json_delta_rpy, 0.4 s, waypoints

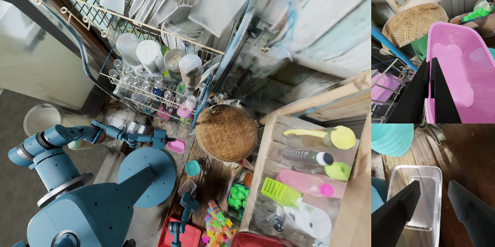R 291 -345 83, 50 19 -85, 27 -96 -6, 41. L 438 97 287, 74 -61 -28, -67 -63 -38, 2. Camera 495 24 1256, 9 12 -99, 80 -60 0

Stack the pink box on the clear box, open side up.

{"right": {"position": {"x": 91.6, "y": 191.4, "z": 109.7}, "rotation": {"roll": -1.1, "pitch": -21.6, "yaw": 16.5}, "grip": 0.57}, "left": {"position": {"x": 1.5, "y": 2.2, "z": 1.7}, "rotation": {"roll": -0.1, "pitch": 0.1, "yaw": 0.0}, "grip": 0.00}}
